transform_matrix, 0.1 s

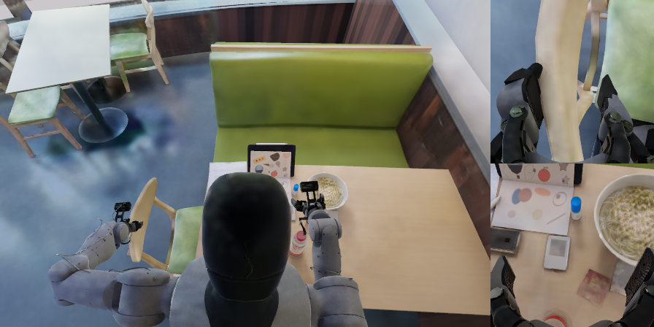R 458 -249 211, 81 11 -58, 14 -99 0, 121. L 395 562 -6, 53 6 -85, 15 -99 3, 54. Camera -103 -23 1275, 57 4 -82, 5 -100 -1
right matrix: 0.576 0.137 0.806 0.458 0.081 -0.991 0.110 -0.249 0.814 0.002 -0.581 0.211; gripper: 0.121
left matrix: 0.834 0.150 0.531 0.395 0.142 -0.988 0.056 0.562 0.533 0.029 -0.846 -0.006; gripper: 0.054

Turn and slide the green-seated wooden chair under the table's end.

left matrix: 0.838 0.151 0.525 0.393 0.140 -0.988 0.062 0.562 0.528 0.021 -0.849 -0.007; gripper: 0.052
